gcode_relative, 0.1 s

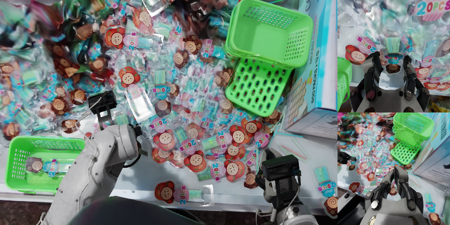R 377 -165 193, 75 52 -41, 57 -82 0, 0. L 320 186 27, 27 10 -96, 64 -77 10, 57. Camera 194 6 1129, 20 8 -98, 37 -93 0

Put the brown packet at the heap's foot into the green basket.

T1 G91 G1 X0.0 Y-0.5 Z0.0
T2 G91 G1 X0.0 Y0.0 Z0.0 A0.0 B0.0 C0.0 S56.2
